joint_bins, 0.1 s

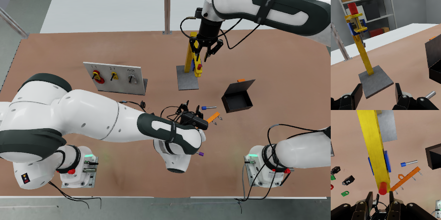R joints 4 7 37 -94 8 92 48, 404 -139 383, -25 5 -97, -13 -99 -2, 32. L joints -63 28 -26 -116 103 109 -123, 253 -118 204, 90 -31 -31, -38 -89 -23, 59. Camera -53 19 935, 36 1 -93, -1 -100 -1

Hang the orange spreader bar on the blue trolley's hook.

128 128 128 128 128 128 128 93 132 130 126 133 120 140 139 170
